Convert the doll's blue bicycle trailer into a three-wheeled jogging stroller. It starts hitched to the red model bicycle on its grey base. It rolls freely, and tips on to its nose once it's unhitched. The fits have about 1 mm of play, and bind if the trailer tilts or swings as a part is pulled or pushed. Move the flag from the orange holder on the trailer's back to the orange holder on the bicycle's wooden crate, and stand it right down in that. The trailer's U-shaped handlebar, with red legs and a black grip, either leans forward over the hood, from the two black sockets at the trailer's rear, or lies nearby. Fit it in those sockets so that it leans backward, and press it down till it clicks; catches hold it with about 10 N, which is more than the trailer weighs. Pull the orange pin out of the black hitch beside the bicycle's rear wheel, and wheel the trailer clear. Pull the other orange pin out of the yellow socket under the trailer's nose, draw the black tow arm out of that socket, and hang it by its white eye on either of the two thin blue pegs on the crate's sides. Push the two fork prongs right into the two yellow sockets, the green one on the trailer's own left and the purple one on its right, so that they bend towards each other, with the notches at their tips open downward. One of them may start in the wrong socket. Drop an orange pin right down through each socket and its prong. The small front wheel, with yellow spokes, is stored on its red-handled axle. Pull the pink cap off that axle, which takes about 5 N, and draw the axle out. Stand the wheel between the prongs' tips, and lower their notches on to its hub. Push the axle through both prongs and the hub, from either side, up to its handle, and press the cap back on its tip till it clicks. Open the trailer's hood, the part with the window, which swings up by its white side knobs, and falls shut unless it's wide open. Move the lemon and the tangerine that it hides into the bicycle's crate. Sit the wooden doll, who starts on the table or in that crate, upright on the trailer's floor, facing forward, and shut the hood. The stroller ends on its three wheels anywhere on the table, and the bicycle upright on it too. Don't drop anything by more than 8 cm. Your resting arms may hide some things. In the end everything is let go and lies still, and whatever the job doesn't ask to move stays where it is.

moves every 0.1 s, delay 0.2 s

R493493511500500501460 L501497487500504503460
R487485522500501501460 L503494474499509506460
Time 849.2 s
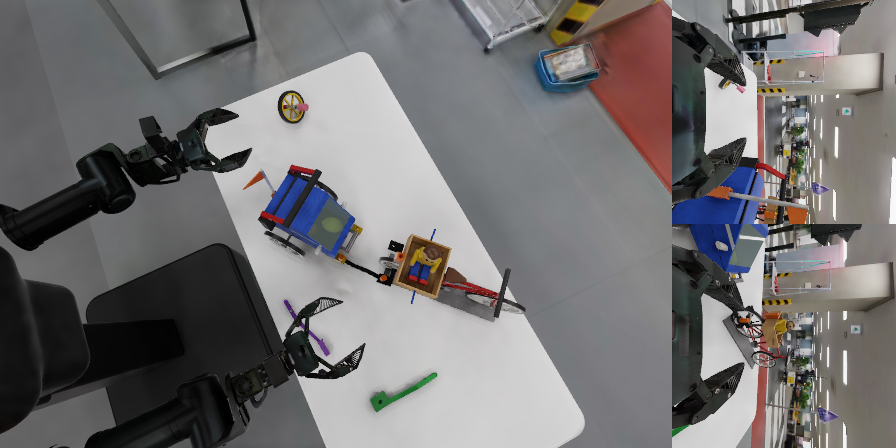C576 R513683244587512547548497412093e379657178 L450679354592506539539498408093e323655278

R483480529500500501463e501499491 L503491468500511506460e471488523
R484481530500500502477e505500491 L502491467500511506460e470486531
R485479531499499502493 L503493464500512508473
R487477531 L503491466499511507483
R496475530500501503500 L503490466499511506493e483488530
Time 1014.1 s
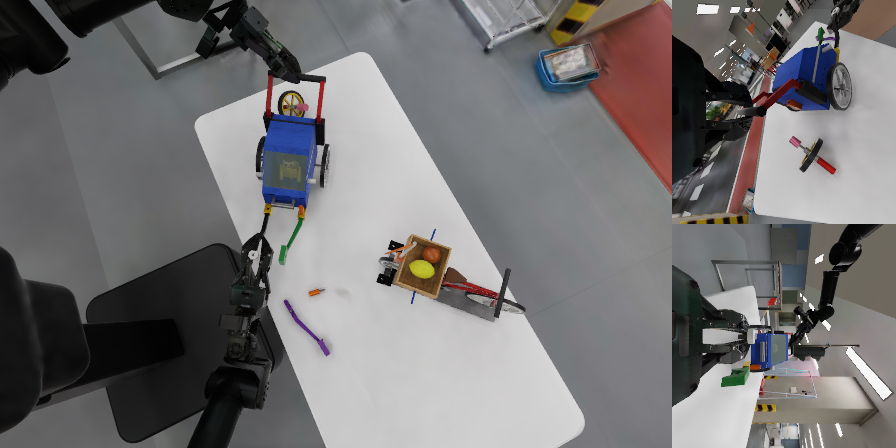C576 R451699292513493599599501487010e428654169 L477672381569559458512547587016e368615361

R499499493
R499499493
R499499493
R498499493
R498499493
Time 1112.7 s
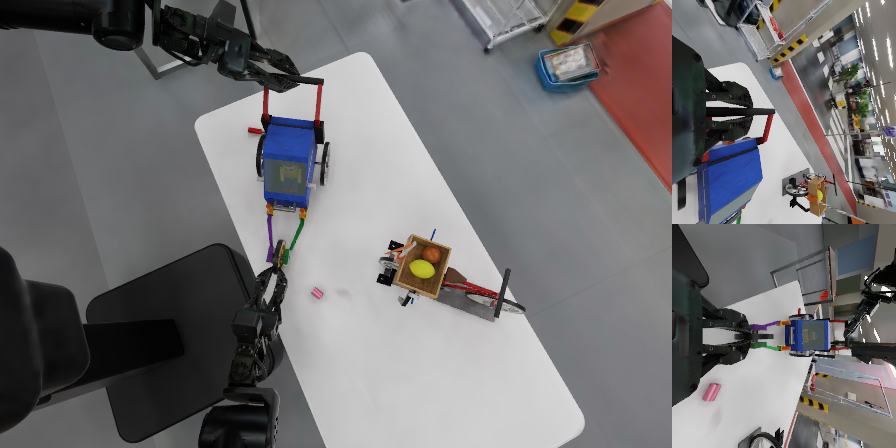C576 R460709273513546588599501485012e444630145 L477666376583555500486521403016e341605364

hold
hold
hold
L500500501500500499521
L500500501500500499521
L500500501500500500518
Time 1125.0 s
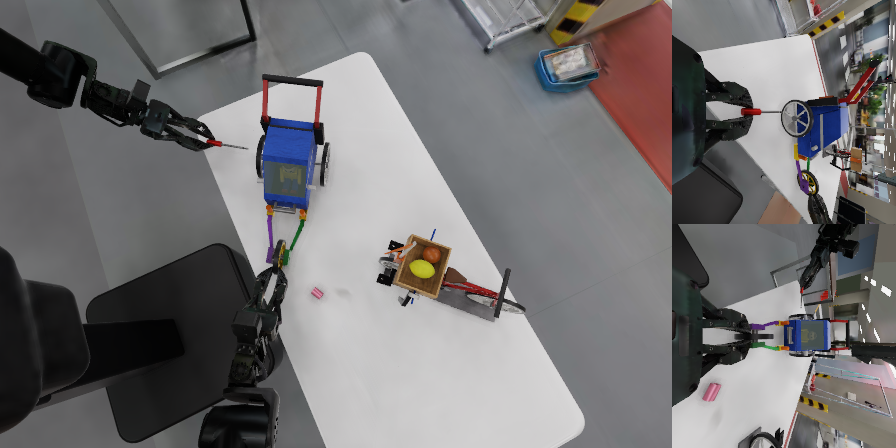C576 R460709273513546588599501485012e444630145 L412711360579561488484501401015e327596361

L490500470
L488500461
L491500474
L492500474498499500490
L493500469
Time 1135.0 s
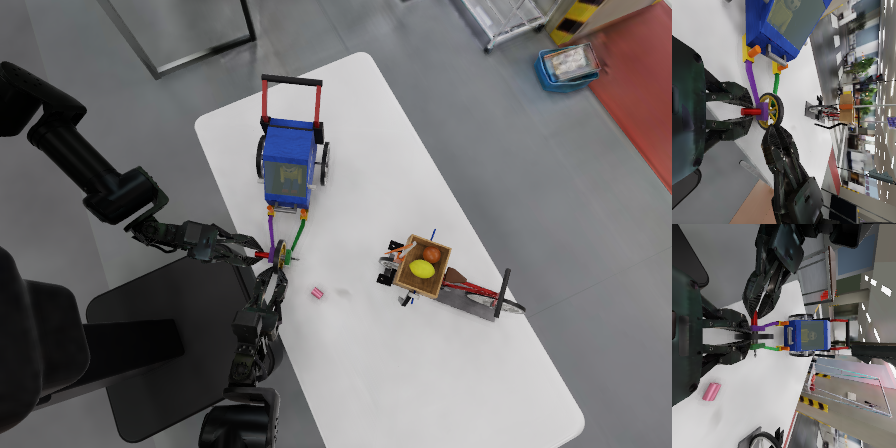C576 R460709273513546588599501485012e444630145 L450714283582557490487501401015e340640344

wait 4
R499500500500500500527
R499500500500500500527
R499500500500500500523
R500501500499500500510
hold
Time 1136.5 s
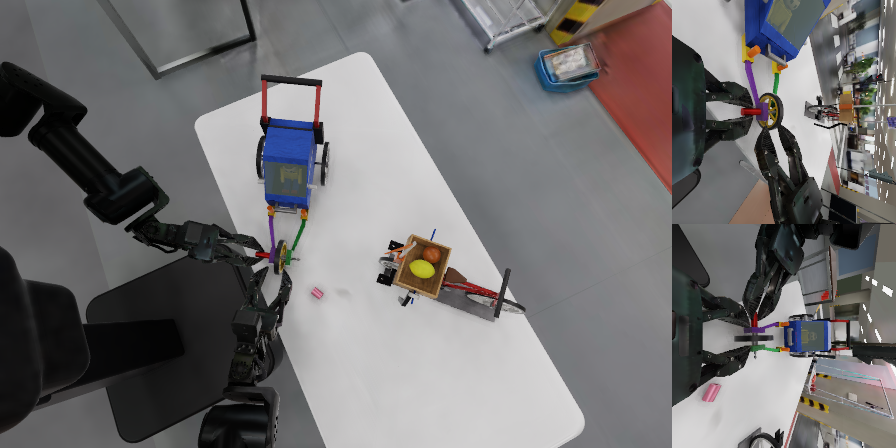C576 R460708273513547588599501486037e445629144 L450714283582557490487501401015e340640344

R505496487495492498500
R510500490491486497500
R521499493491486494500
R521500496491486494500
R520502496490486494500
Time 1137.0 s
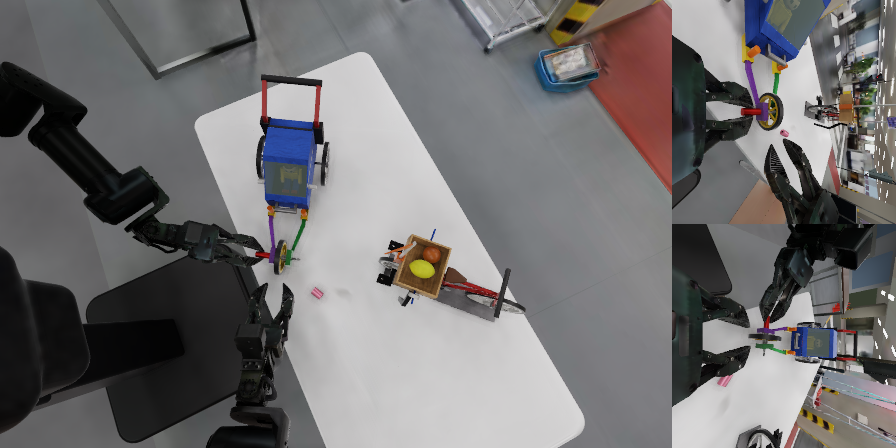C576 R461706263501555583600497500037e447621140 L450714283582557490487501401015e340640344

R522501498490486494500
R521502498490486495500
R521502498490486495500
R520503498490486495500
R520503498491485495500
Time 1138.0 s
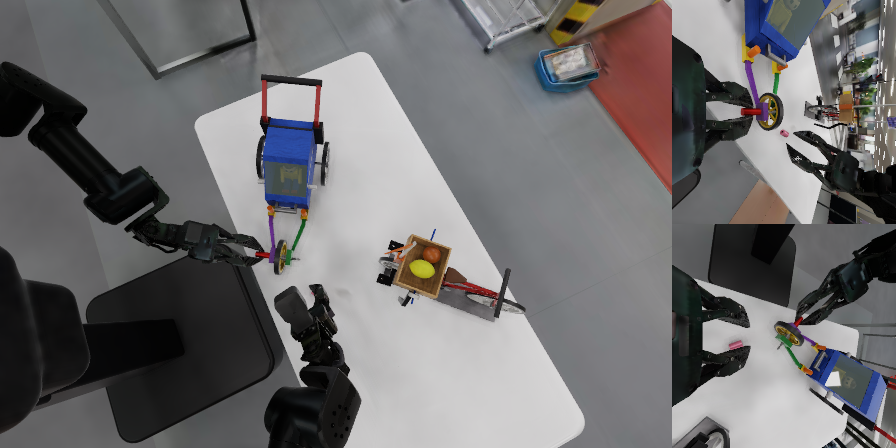C576 R477710259475583549583493555037e462618156 L450714283582557490487501401015e340640344

R511501499496493497500
R510504496493491497500
R511502499494491497500
R508501500497495498500
R507502498497496498500
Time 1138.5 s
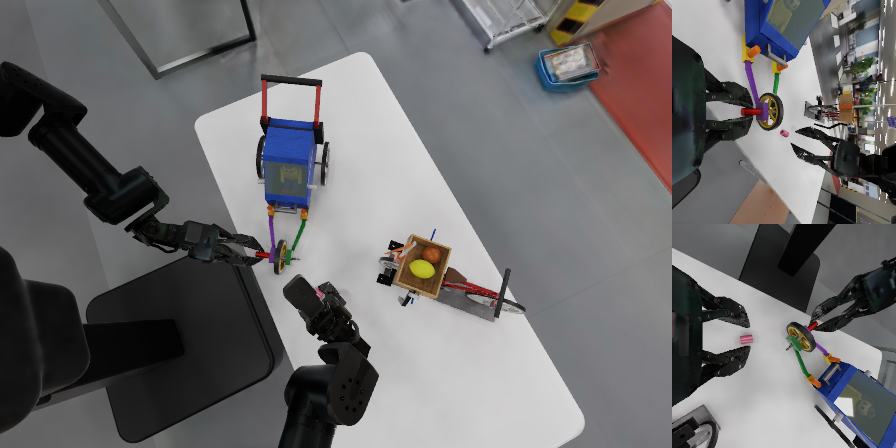C576 R483712257472589535573496569037e466618164 L450714283582557490487501401015e340640344

R506502497495494498500
R508502498495494498500
R509502499496494498500
R507502498496494498500
R504501499498497499500
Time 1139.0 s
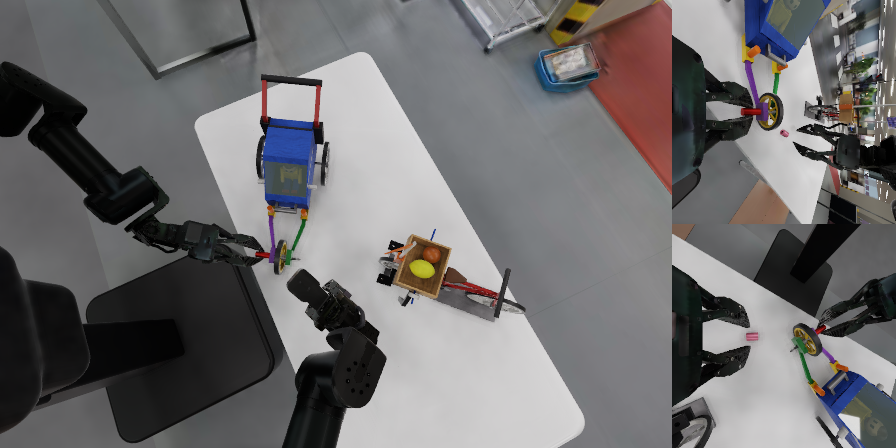C576 R486713257472593524564499577037e468617170 L450714283582557490487501401015e340640344

hold
hold
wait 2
R498508501
R495514502
R493517502
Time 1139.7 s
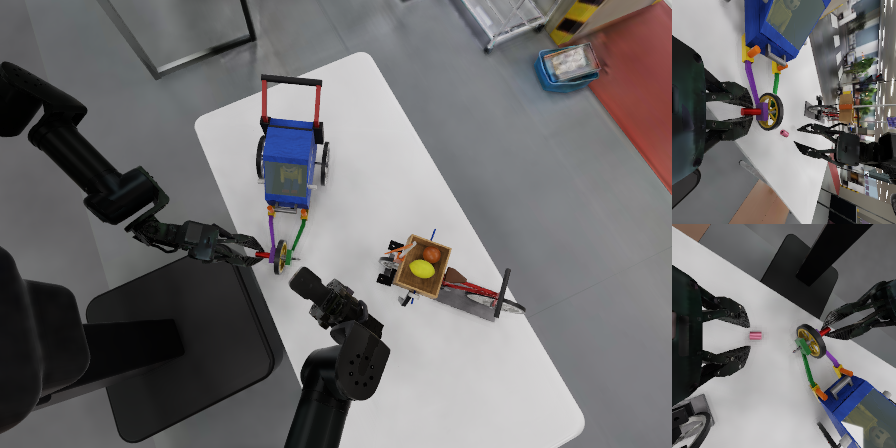C576 R488713257472594521561500579037e469617173 L450714283582557490487501401015e340640344

R495511500
R497508500
R498508501
R496509501
R496509501
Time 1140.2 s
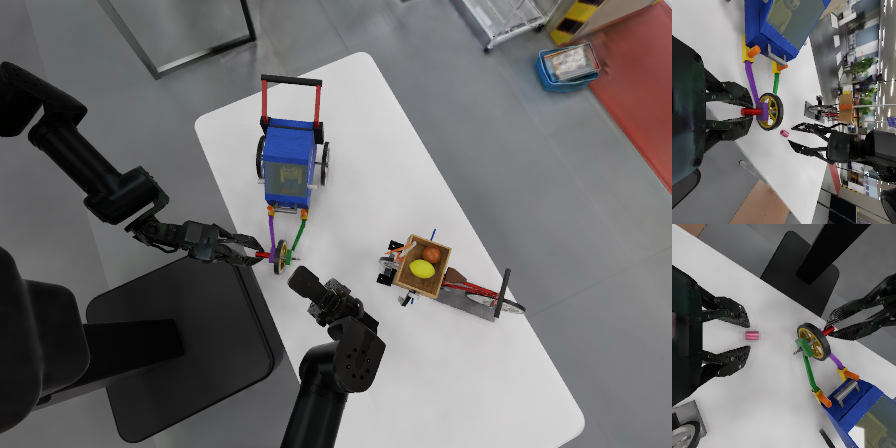C576 R486718258472594521561500579037e468619175 L450714283582557490487501401015e340640344

R497509501
R497509501
R497507500
R498504500
R499502500
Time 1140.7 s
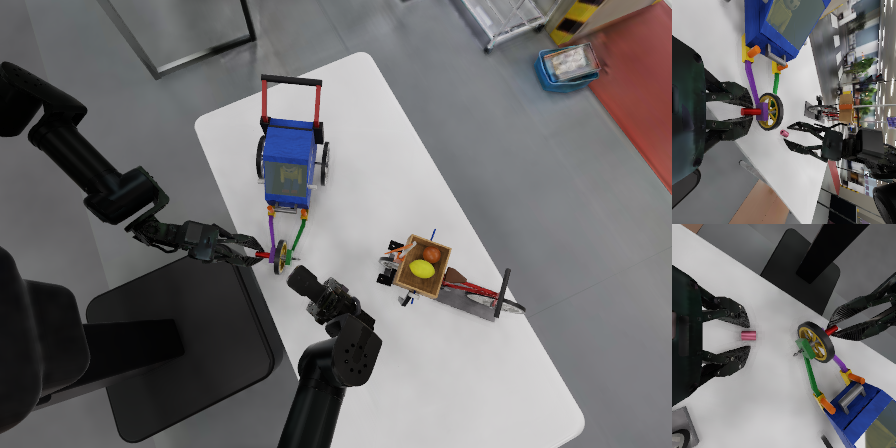C576 R485722258472594521561500579037e468621176 L450714283582557490487501401015e340640344

hold
hold
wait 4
R500500500500500500462
R500500500500500500462
R500500500500500500471
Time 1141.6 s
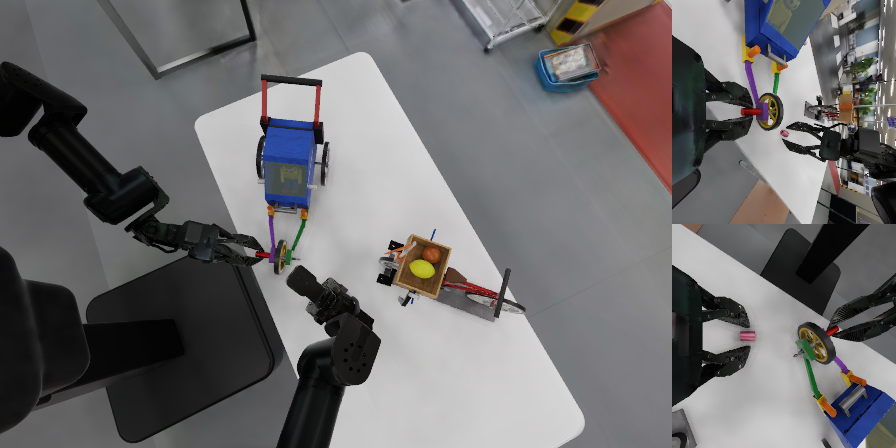C576 R485723258472594521561500579033e467621177 L450714283582557490487501401015e340640344

R500500500500500500481
R500500500500500500480
R500500500500500500480
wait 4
R500484501500499500490
R500468502501498499490
R503471512506493497490
R503484519510488496490
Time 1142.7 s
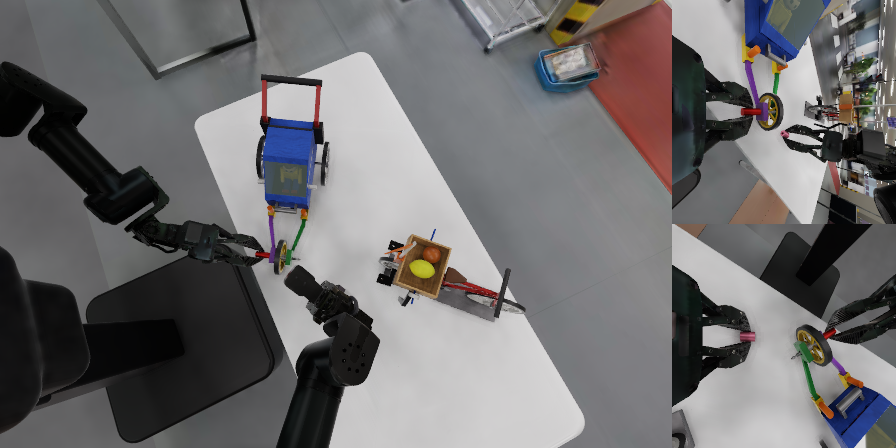C576 R484720258472594520560501580020e468621176 L450714283582557490487501401015e340640344

R502494519511486496490
R502496519510487496490
R502496519510487496490
R502496519510486496490
R504497518510487496490
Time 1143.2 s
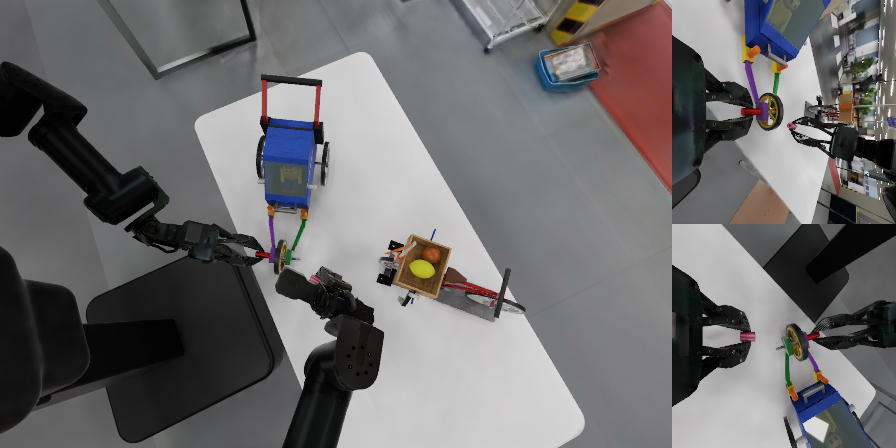C576 R484713267472591530540482590020e469619177 L450714283582557490487501401015e340640344

R504497519510487495490
R503498510505493497490
R501498509504495498490
R499498511506493498490
R498499512506492498490
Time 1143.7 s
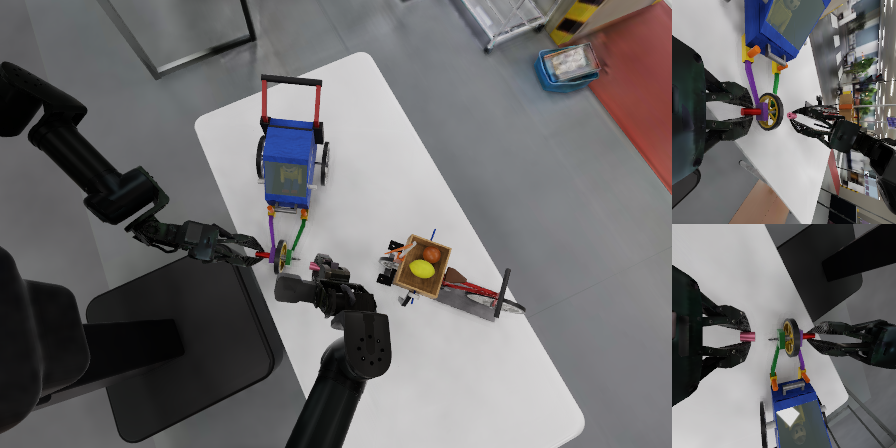C576 R484712275471588538520467592020e469620183 L450714283582557490487501401015e340640344

R500499507503495498490
R499500503
R497501502
R494502502
R493503500
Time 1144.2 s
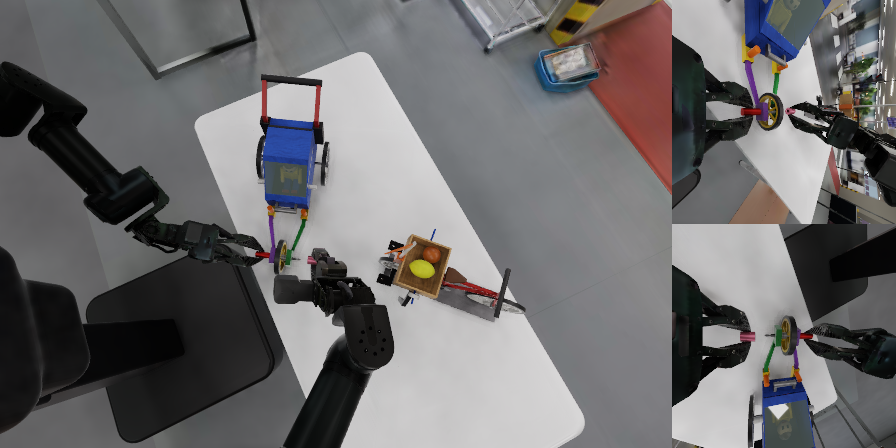C576 R482712279469586541511460591020e469620187 L450714283582557490487501401015e340640344

R493503500
R497501499
hold
hold
hold
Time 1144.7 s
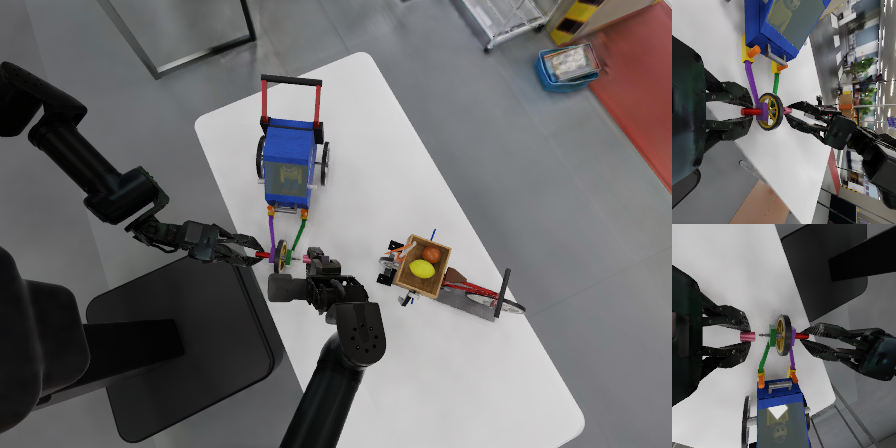C576 R479713279469586541510460591020e469621185 L450714283582557490487501401015e340640344

hold
R500500499
R498499498500502499490
R498499498
R497500499
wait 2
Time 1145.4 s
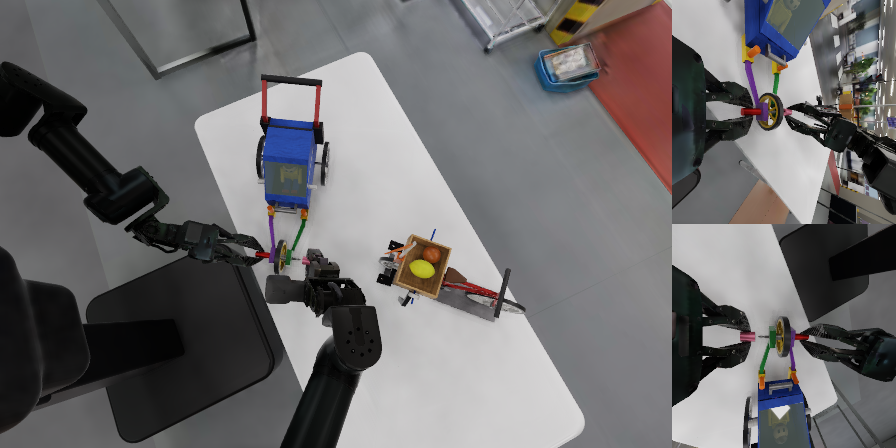C576 R479713278471586541512460591020e469621183 L450714283582557490487501401015e340640344

hold
R499499500
R497499501
R495500501
R494500501
R494500500
R493500500
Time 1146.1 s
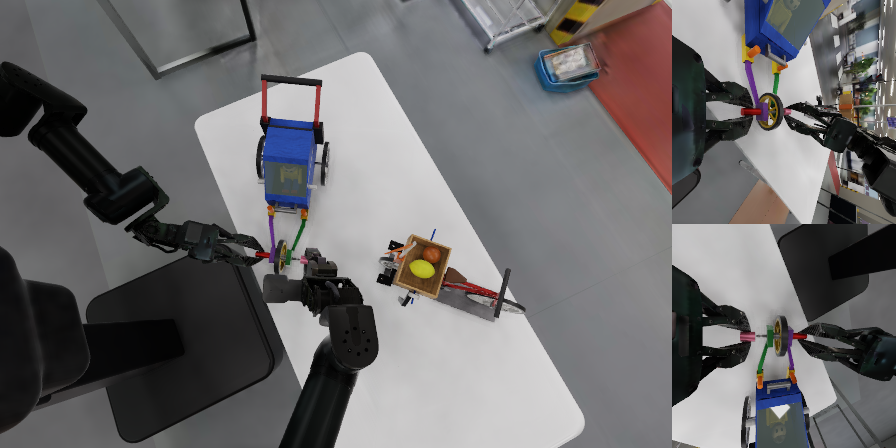C576 R478713279471586542512460591020e469621182 L450714283582557490487501401015e340640344

R492500500
R491500501
R493499501
R494500501
R493500501
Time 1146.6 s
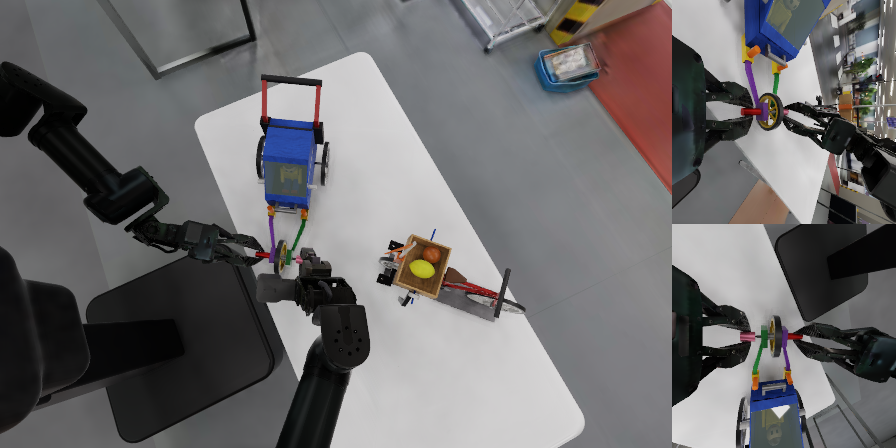C576 R475713279471586541512460591020e468621181 L451714283582557490487501401015e340640344

R493499501
R491499501
R489499501
R490499501
R493500501
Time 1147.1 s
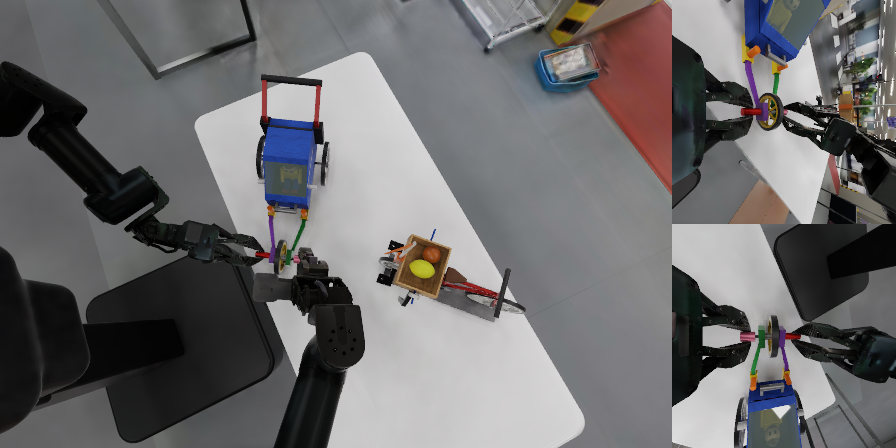C576 R473713279472587542512460591020e468621180 L450714283582557490487501401015e340640344

R491500501
R491500501
R491499501
R492499501
R492499501
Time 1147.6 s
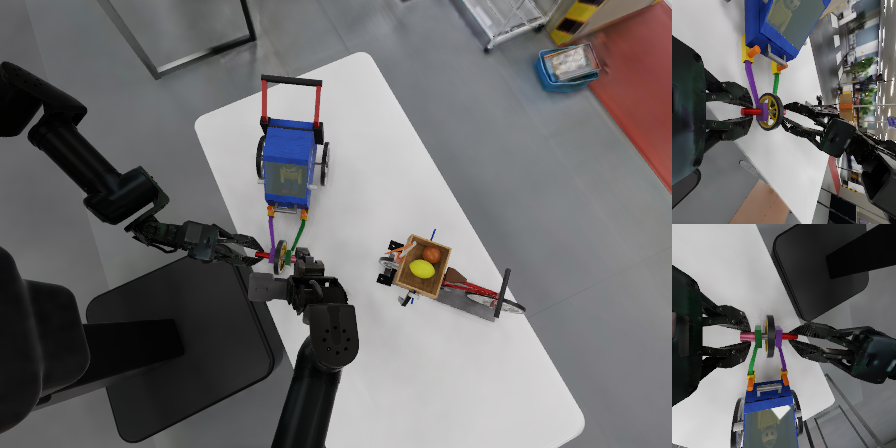C576 R472713279473587541513460591020e468621179 L450714283582557490487501401015e340640344

R492499501
R492499501
R492499501
R492499501
R492499501
R494499501500498501516 L501500501500500500516
R497499501500498501516 L501500501500500500516
R501495499500498501514 L490492502500500500514
R508492495500500500506 L478486502500500500506
R511480492 L468474502
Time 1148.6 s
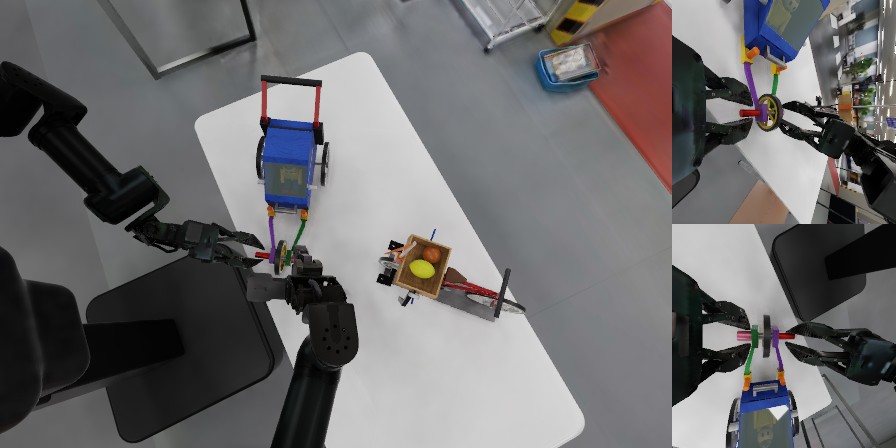C576 R470713279471586541511461591031e468621179 L450713284582556490487501401026e339639344

R512471490 L462466501
R516461491 L462460500
R518456491 L462461500
R515464494 L476478498
R511476497 L489495497
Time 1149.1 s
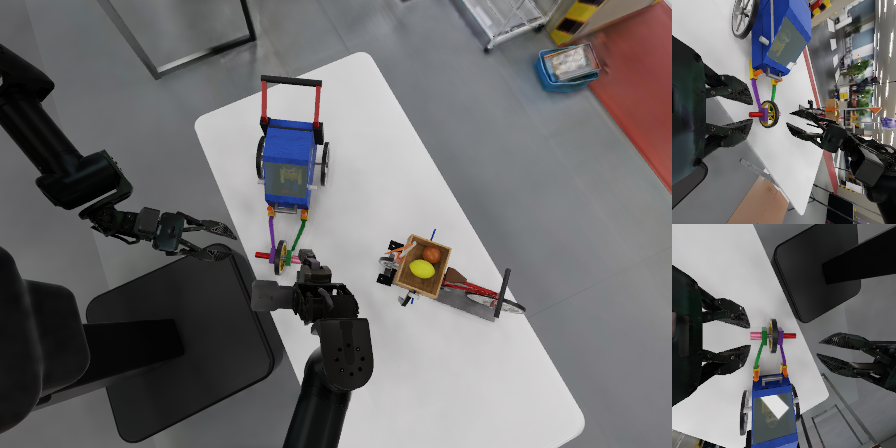C576 R476701274470587541512461591034e469616174 L436696286583555491488502401030e331626352

R505485497 L496502498
R505488498 L497502499
R504490498 L497502499
R504491499 L497502499
R503491499 L497502499
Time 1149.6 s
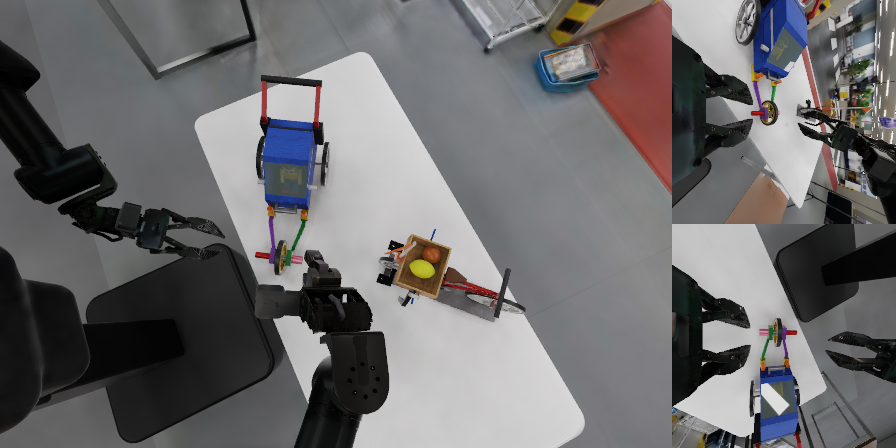C576 R480691272471586541512461591034e471611170 L432692286582556490487501401030e329620355

R503491499 L497502499
R503491498 L498501499
R503493499
R502496500e499503500
R501498500e499504500
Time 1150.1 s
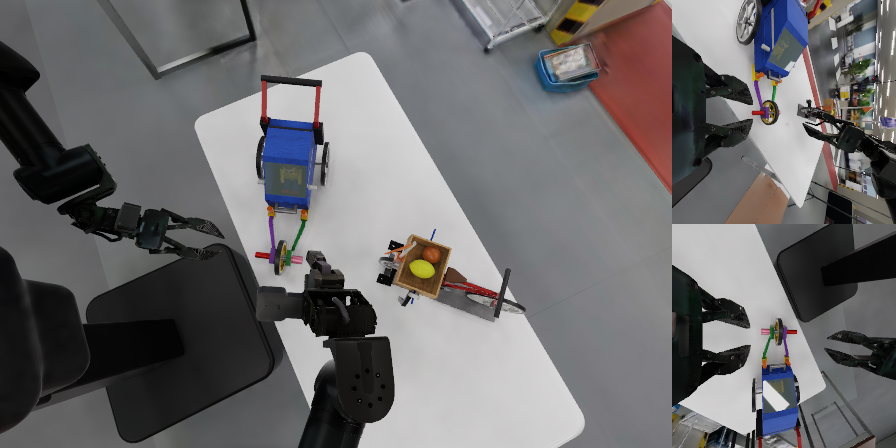C576 R481688271471586541512461591034e471610169 L432692286582556490487501401030e329620355

hold
hold
hold
hold
hold
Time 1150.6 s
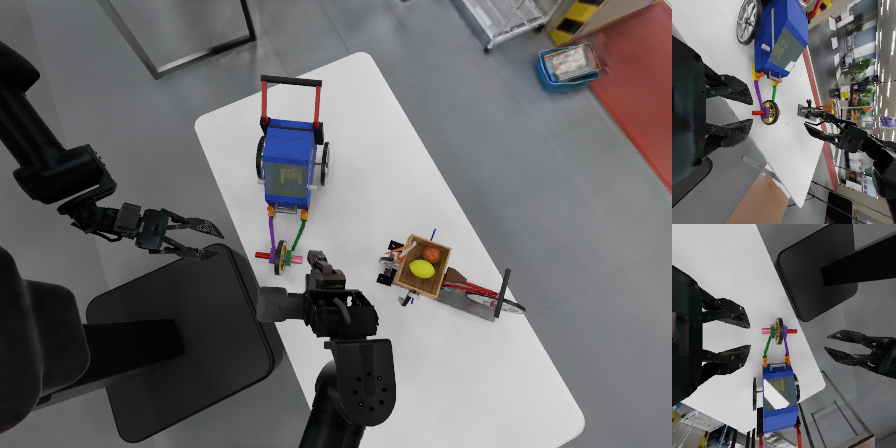C576 R482687271471586541512460591034e470610169 L431692286582556490487501401030e329620355

hold
hold
hold
hold
hold
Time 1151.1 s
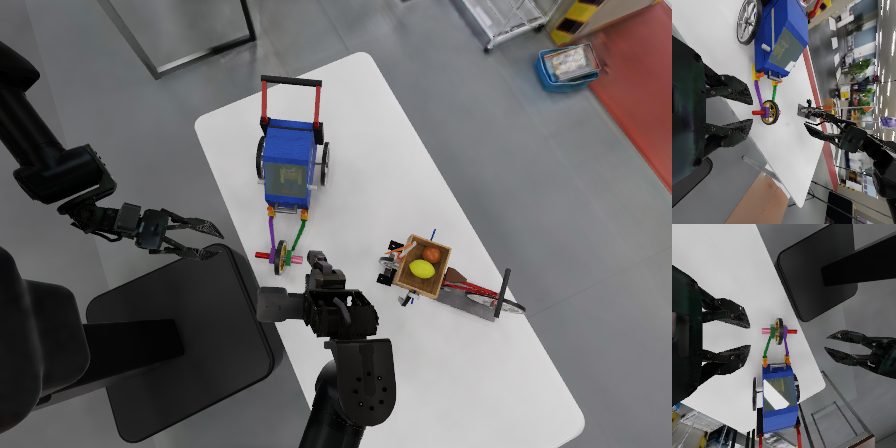C576 R482687271471586541511460591034e470610169 L431692286582556490487501401030e329620355

hold
hold
hold
hold
